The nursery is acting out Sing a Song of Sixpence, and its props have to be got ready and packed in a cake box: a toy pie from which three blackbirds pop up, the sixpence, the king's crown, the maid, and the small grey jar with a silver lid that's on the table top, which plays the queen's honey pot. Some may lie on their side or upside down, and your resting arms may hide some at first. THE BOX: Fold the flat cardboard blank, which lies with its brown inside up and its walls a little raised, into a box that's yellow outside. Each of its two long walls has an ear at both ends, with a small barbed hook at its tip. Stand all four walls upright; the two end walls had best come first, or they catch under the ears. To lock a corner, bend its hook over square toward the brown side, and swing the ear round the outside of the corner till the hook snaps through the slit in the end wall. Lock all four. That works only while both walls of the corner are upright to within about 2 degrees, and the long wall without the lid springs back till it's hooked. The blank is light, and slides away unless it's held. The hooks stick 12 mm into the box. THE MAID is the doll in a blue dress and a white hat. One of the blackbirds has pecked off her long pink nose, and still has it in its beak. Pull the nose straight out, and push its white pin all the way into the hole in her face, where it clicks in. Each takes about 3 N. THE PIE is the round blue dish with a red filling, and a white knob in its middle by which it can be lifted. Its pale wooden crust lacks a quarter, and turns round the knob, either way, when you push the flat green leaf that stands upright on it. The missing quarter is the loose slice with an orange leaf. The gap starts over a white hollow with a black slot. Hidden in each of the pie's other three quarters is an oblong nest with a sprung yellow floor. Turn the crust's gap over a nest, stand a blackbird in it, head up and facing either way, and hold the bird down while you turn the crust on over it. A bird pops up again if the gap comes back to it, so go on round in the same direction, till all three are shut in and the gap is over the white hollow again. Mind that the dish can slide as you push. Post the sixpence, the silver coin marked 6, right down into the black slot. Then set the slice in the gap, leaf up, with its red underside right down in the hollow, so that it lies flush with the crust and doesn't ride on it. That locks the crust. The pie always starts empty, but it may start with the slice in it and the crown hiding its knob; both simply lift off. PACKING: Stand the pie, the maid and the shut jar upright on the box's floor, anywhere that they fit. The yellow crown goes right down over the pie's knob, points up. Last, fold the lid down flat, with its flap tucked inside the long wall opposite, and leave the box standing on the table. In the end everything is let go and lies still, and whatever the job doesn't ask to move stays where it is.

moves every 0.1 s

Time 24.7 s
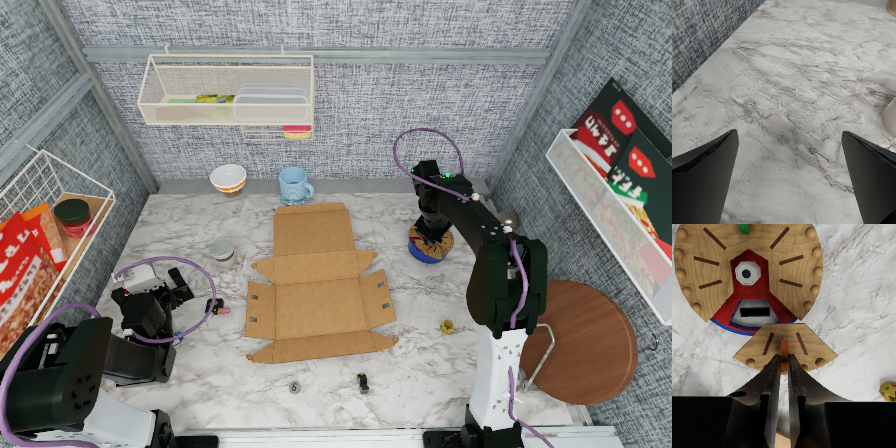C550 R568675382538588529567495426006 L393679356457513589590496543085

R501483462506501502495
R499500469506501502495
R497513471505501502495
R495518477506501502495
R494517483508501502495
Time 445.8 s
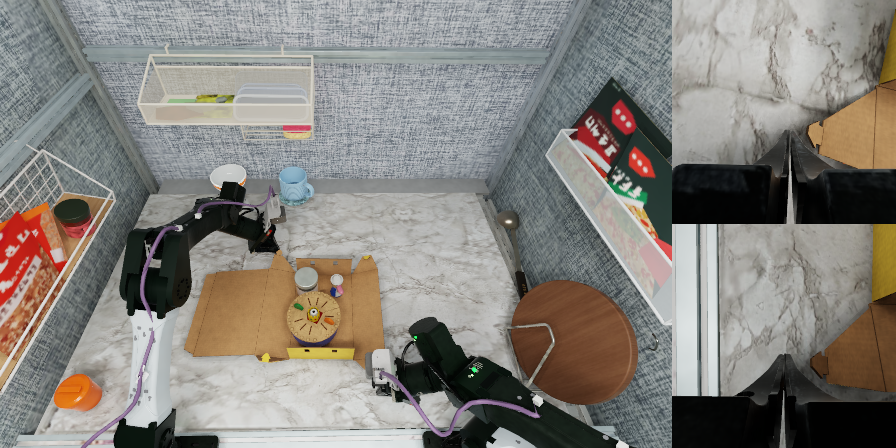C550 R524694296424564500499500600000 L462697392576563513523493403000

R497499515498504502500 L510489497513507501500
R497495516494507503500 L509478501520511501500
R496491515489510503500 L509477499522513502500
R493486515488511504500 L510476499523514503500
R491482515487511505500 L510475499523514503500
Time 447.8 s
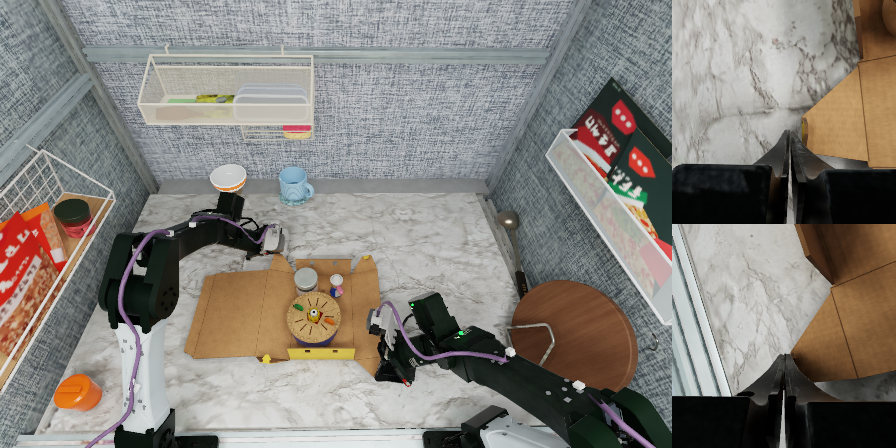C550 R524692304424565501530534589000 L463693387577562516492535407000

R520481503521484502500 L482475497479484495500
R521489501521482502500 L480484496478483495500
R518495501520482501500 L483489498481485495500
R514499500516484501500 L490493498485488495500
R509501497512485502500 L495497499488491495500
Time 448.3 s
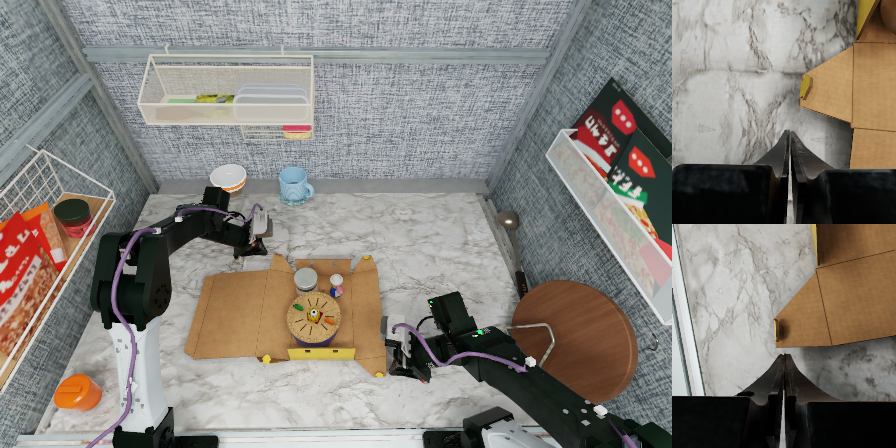C550 R532691306424565504516512598000 L454692386575564516510513401000

R507502496509488503500 L499499500490493495500
R505504495506490503500 L500498501492494495500
R505505494504491503500 L499497502494494496500
R504506493503492503500 L499495504495494496500
R504505493504493503500 L498495504495495496500
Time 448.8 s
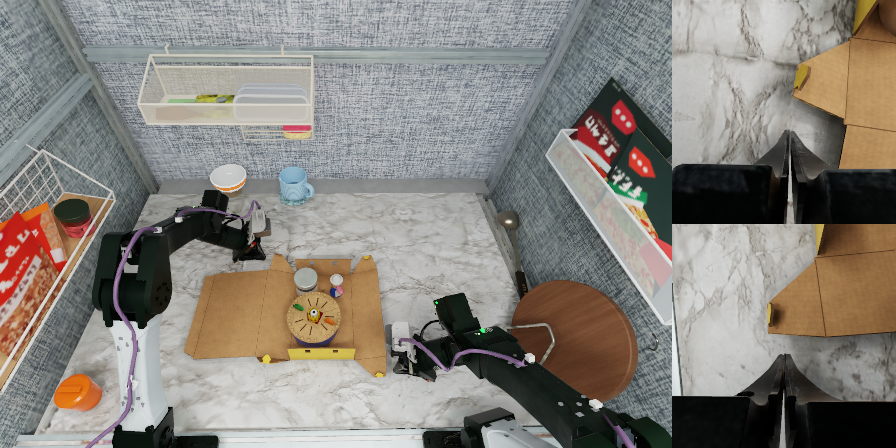C550 R534693307424565503507502600000 L452695384576564515517503401000

R503503493503494503500 L499496504496496496500
R501500494501495503500 L501495504498497497500
R499497495500496504500 L503492505499498497500
R498497494498497504500 L504489505500499497500
R498497494498498504500 L504489506501499497500
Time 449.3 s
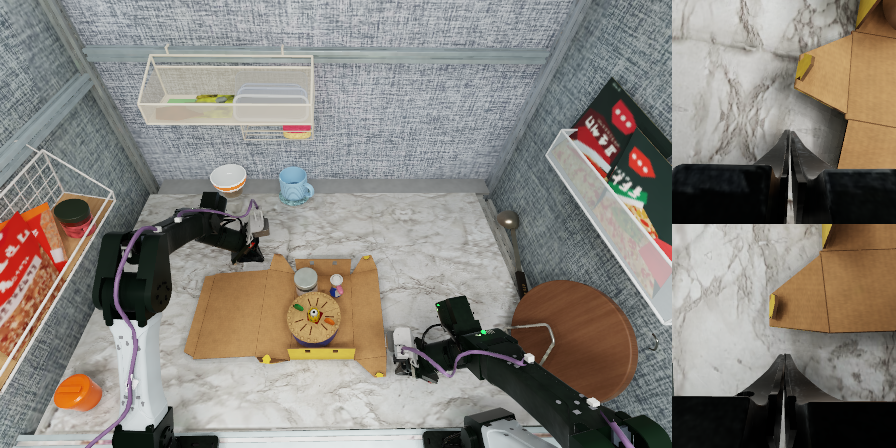C550 R535694307425566503502498600000 L451696384576564515519500402000

R498497494497499504500 L504489506501499497500
R498496494497499504500 L504489506501499497500
R498496494497499504500 L504489506501499497500
R498496494497499504500 L504489506501499497500
R498496494497499504500 L504489506501499497500
R498496494497499504500 L504490506
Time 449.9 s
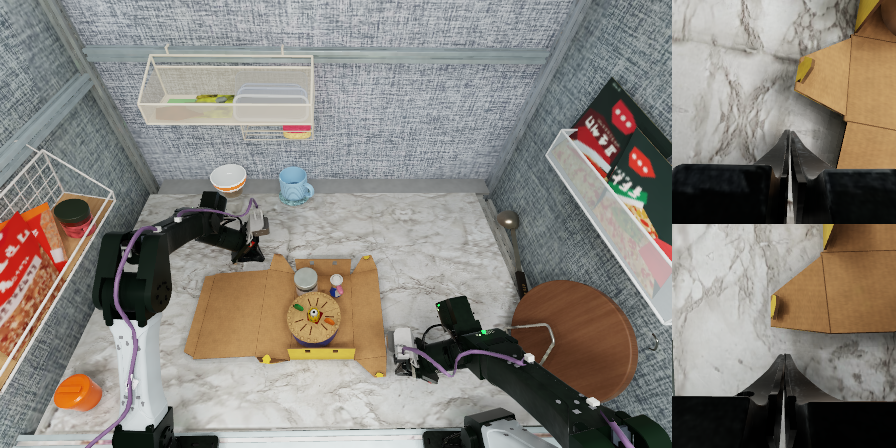C550 R535694306424565502502499600000 L452695384576563515520499402000

R499497495497499503500 L503491505
R499498496498499502500 L502495503
R499498498 L501496502
L501496502
L501497502
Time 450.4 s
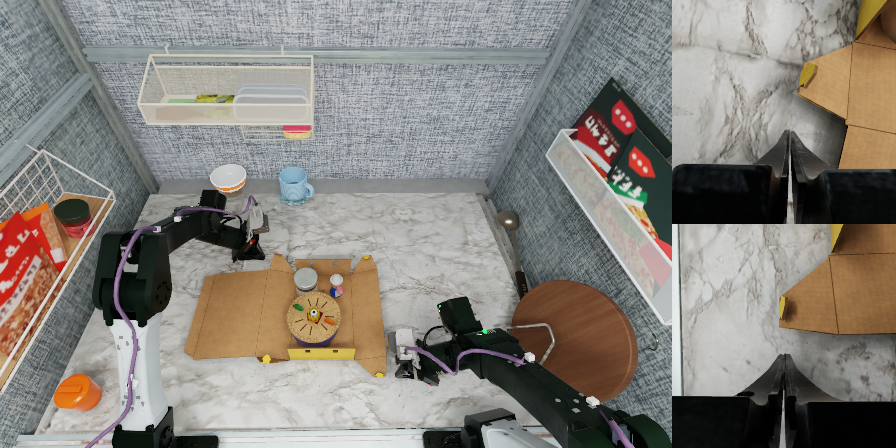C550 R535694305423563500501501600000 L452694385577562515521499402000

L501497503
L501496503
R499499501 L501497503
R499499502 L501497502
R499499502 L501497502
R499499502 L501497502
R499499502 L500497502
R499499502 L500497502
R499499502 L500497502
R500499502 L501497502
R500499502 L501497502
R500498502 L501497502
R499498502 L500497502
R499498502 L500497502
R499498502 L500497502
R497505503 L505504499
R494512505 L509510496501499500500
R491514504501499500500 L512512495
R489515501 L514513493501498500500
R489510500 L516505497
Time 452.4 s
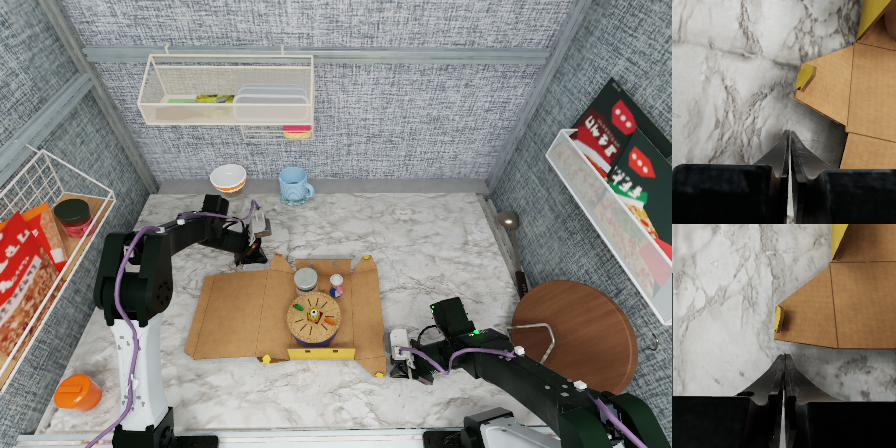C550 R532696306422562499499501600000 L454698384577561516522497403000

R489506501 L516500500503499501500
R491502499 L514493504503499502500
R492499497499503498500 L512490504
R492495497500503498500 L510487505502499502500
R491493497 L509483508503499503500
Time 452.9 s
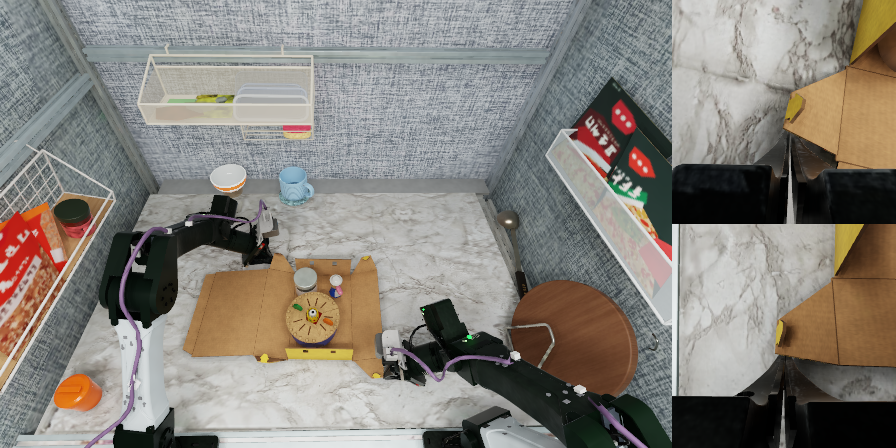C550 R528695305422562498499502600000 L459697384578560516523497403000

R492492499 L509480508503499503500
R492491501501503499500 L510480505503500503500
R493489506501503499500 L510480498502500503500
R492486510502502499500 L511478494502500503500
R492484514503502499500 L513476491502500503500
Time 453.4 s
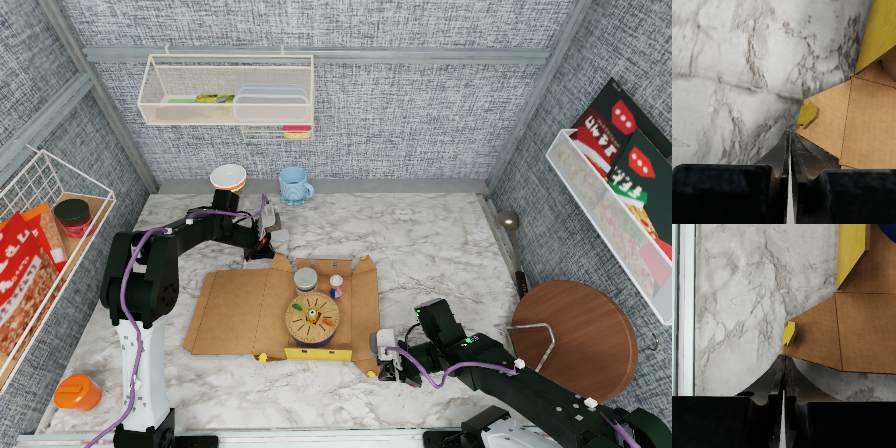C550 R525692304421562497499503600000 L460694386577561518524498403000

R492484516504502498500 L515473488502501502500
R494488516503502498500 L515476486502501502500
R495490517502503497500 L513481483
R497494515502503497500 L508490484
R497495515503503498500 L504494485
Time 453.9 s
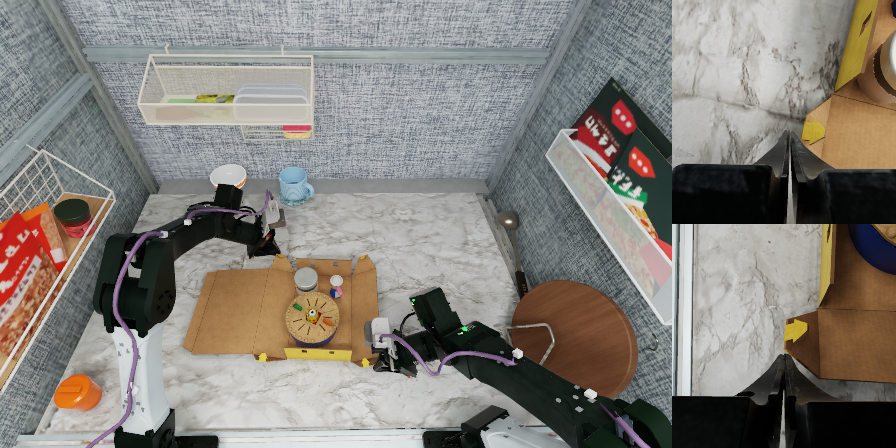C550 R522688307421561497499504600000 L464687384578560518523499403000

R498497516504502498500 L504496486
R498497515504502498500 L504496486
R498497517504502498500 L504497485
R499497518505502498500 L504497484
R500497519505502498500 L503498486
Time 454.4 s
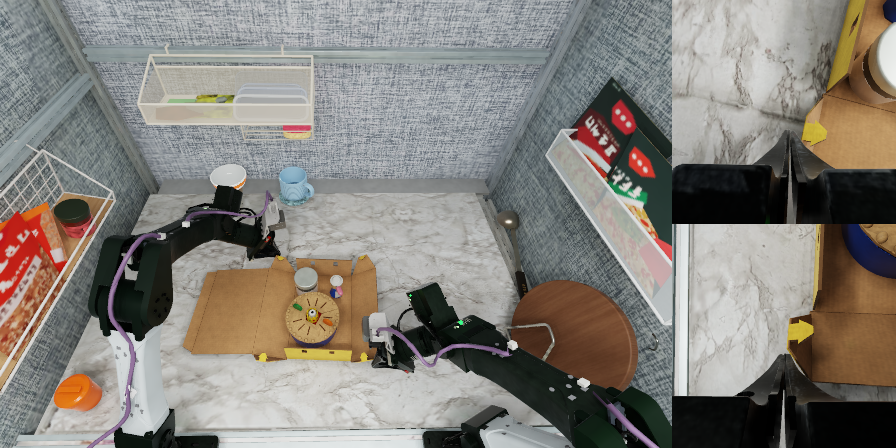C550 R521687309422562496499506600000 L464687382578560518523499403000

R500498519505502498500 L503498488
R501498516506501499500 L503498492
R502498515506502499500 L503498492
R502498513506502499500 L503498492
R501498513506502499500 L503498492
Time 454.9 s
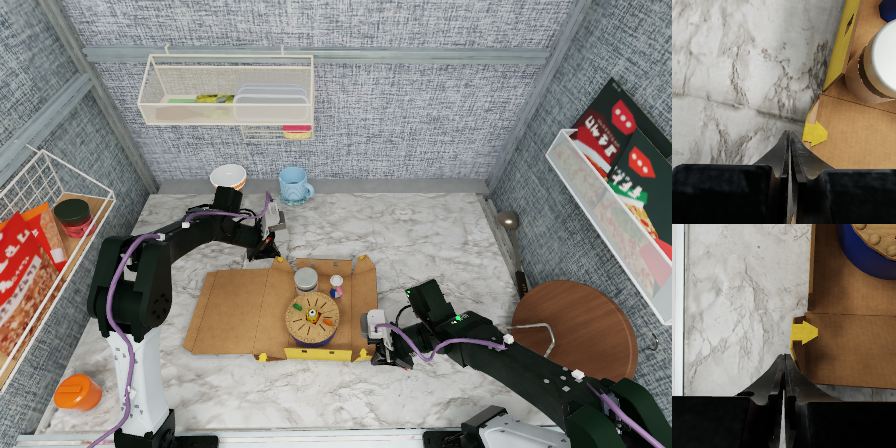C550 R521687310422562496499506600000 L464687381578560518523499403000

R501498512506502499500 L503498492
R501498513506502499500 L503498492
R501498512506502499500 L502498493
R501498512506502499500 L501498497
R501498512506502499500
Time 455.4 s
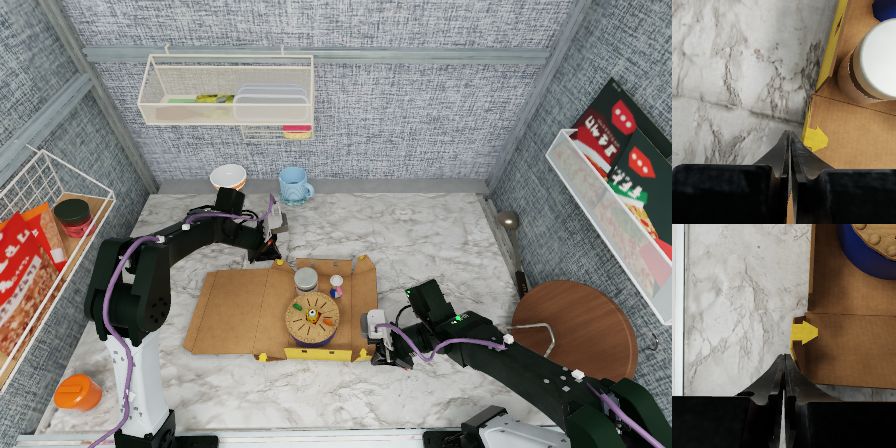C550 R521687310422562496499506600000 L465686379577562518523500403000

R501498513506502499500
R501498513506502499500
R501498512505501499500
R501498512505501499500
R501498512505502499500
R501498511505502499500
R501498511505502499500
R502498511505502499500
R502498511505502499500
R501498511505502499500
R501498511505502499500
R501498511505502499500
R501498511505502499500
R501498511505502499500
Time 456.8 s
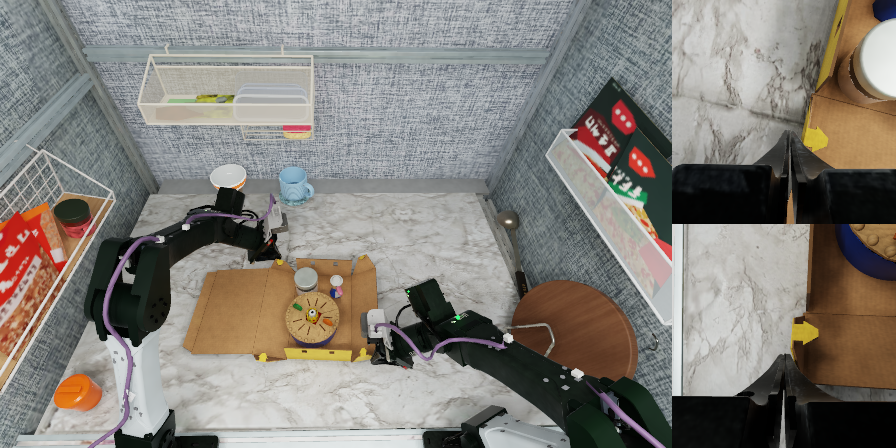C550 R521687310422562496499505600000 L465686379576562518523500403000

R502498511505502499500
R501498510504501499500
R501498507503501499500
R501499505
R501499504
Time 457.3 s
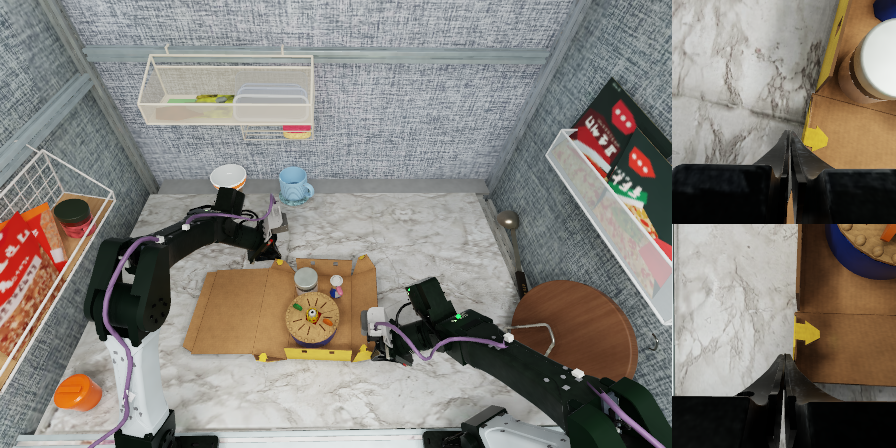C550 R521687312422563498500503600000 L465686379576562518523500403000

R501499504
R501500503
R501499504
R501499503
R501499504
R501499504
R502502499 L499502504
R503504494 L498505509
R505506489 L498507514
R506509484 L497509518
R506501484 L497504518
R505494484 L496501514
R503484485496500498500 L497492509
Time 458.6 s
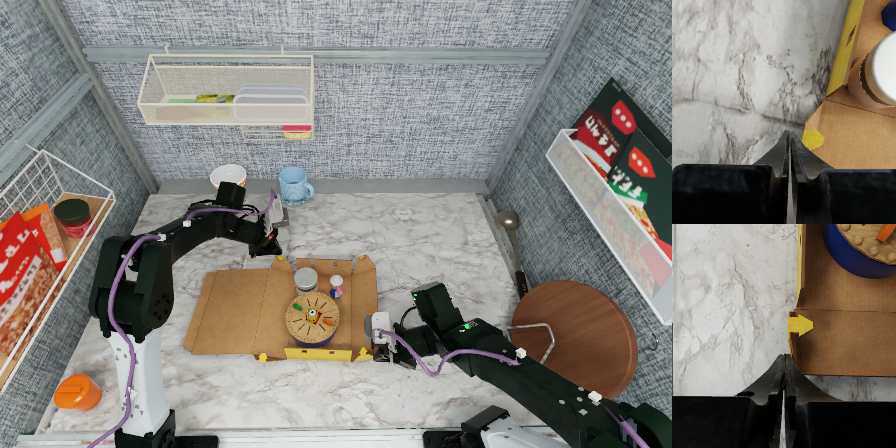C550 R523685311422562503501497600000 L466684383576562519523501403000

R502477486495500498500 L497485508
R491471488496501495500 L506487505497498501500
R483471487495503492500 L514490502495495503500
R479476486493504490500 L518493502495492504500
R475485489494509488500 L530491501493489507500
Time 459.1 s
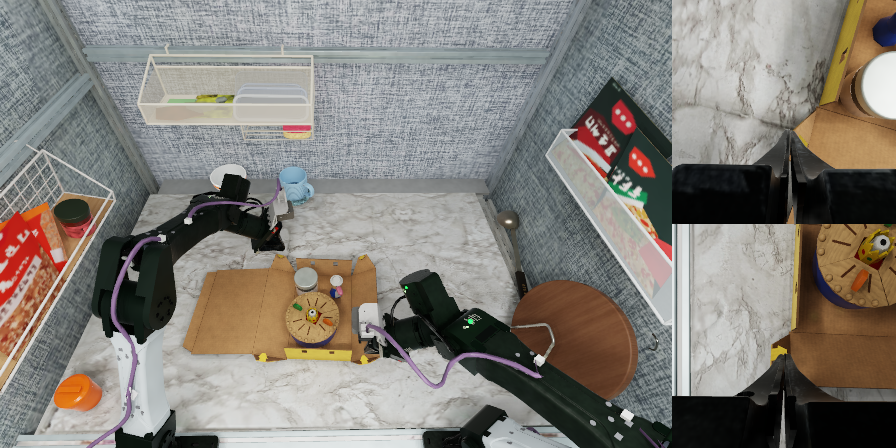C550 R515670311423564505500492600000 L469680382574565518526496404000

R474495494494513486500 L535489503494486508500
R475504494494513486500 L533486506495485508500
R479511499497514488500 L526489507496486507500
R483513503499514491500 L517492509496486506500
R485514503500512493500 L511495510497488505500
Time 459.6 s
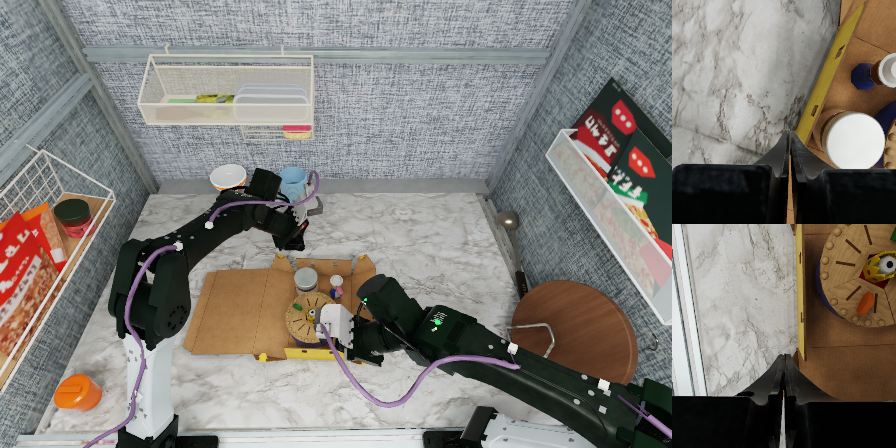C550 R505671309433574510508493599000 L482676380567571521537493407000

R486511503501510495500 L508499510497489505500
R487508503501508497500 L508502508497492504500
R488505501501506498500 L508504508497493504500
R489504501501505498500 L507507508497494504500
R489504500501504498500 L507510508497494504500
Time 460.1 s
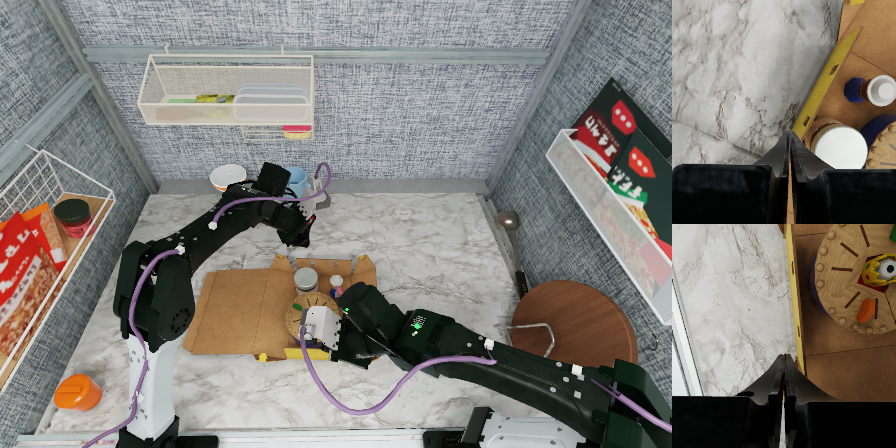C550 R501674310438577516515491599000 L486672380563574524544492411000

R490505499501504498500 L507513508497495504500
R490505498501504498500 L507513508497495504500
R493504498500503499500 L505513509498496503500
R495502498 L503512509499497502500
R497500498 L501511509
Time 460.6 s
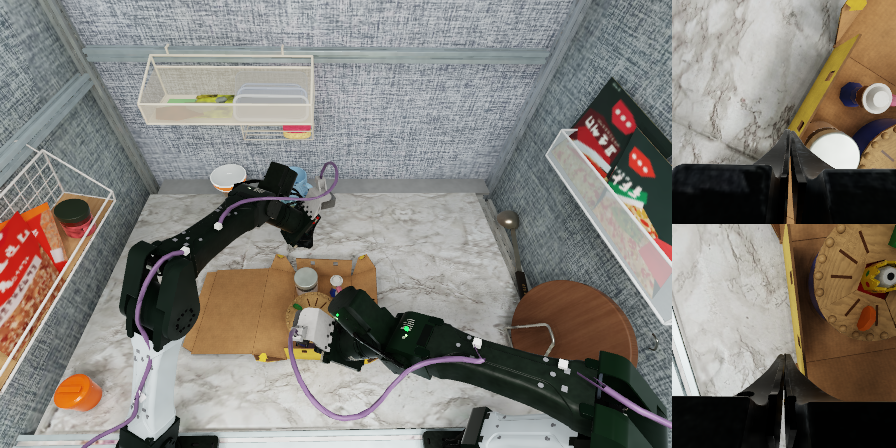C550 R499676310439577519517489598000 L487672380561576524547490412000

R498500498 L501511509
R498501497 L501511510
R498501497 L501511509
R498501497 L501511509
R498501497 L501511509
R498501497 L501511510
R498501497 L501511509
R499502497 L501510509
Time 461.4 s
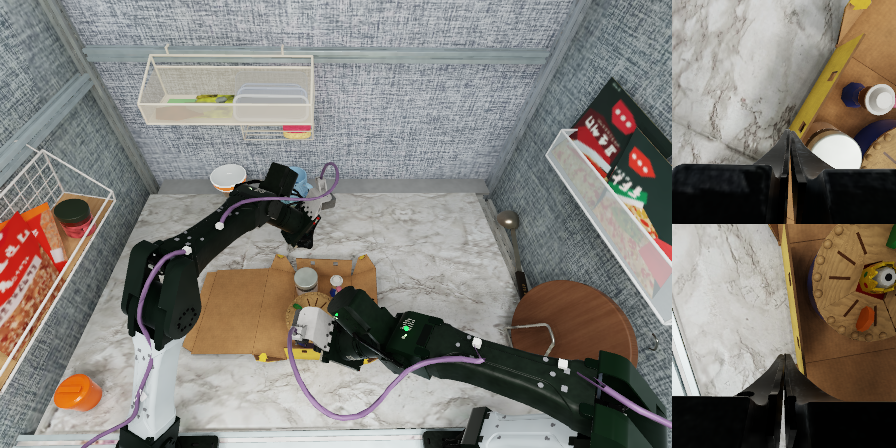C550 R499675310439577519518489598000 L487673380560576524548490413000

R499502497 L501508508
R500501498 L501506508
L501506508
L501506508
L501506508
L501506508
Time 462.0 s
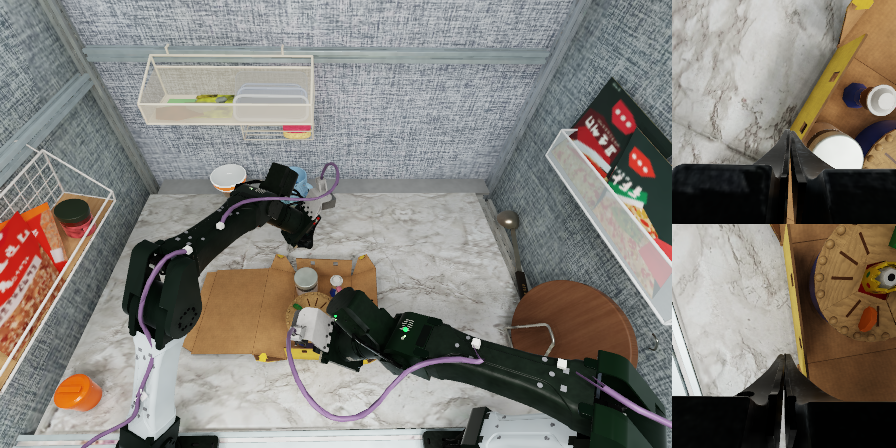C550 R499675310440577519518490598000 L487674381560576524548490413000

L501506507
L500504505
L500501503
L501497503
L501497503
L501497503
L501497502
L501497502
L501497502
L501497502
L501497502
L501498502
L501497502
R498508501 L503503502
R495514502 L506509502
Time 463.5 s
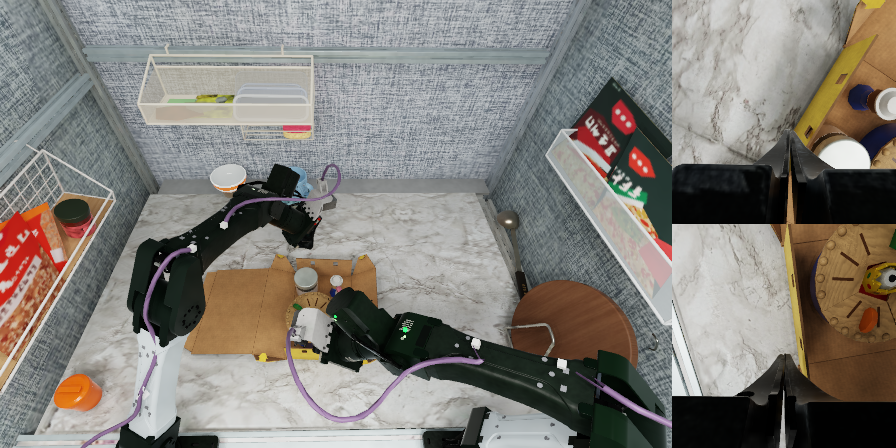C550 R498676310439577519518490598000 L488676382559577525549491413000

R492521504 L508515502
R492526504 L510522501
R493526504 L510528498
R492523505 L509531497
R494516506500501501500 L507527495
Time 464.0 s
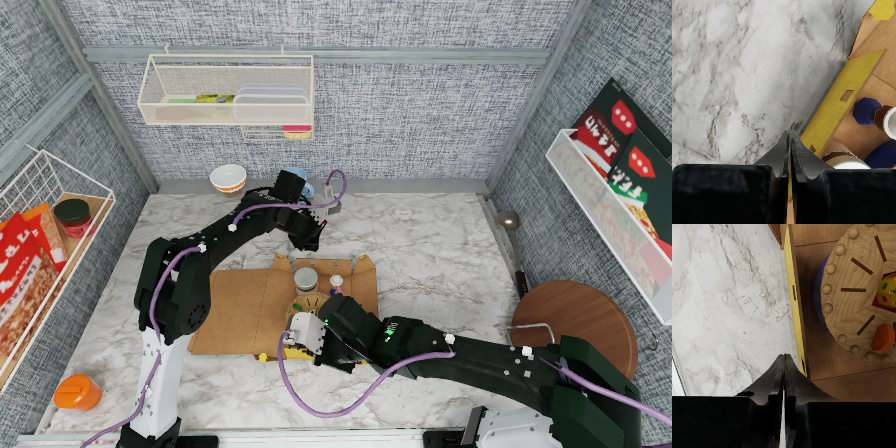C550 R495684311440578518518490598000 L491681383560576526548491413000

R496510508 L505522494
R499505509 L503516491
R501503510 L502512489
R501502511 L501508487
R501500513500501501500 L500503487
